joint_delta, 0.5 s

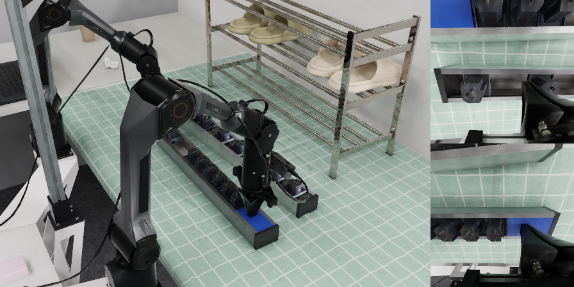R joints 6 100 -58 1 54 5, 294 -268 55, -3 -1 -100, 1 -100 1, 0. L joints -25 97 -53 1 38 -28, 289 160 46, 15 -6 -99, 0 -100 6, 0. Camera -214 -938 777, 44 72 -54, 85 -52 0

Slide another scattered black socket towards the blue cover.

R498525529502495492500 L359584384554523322500
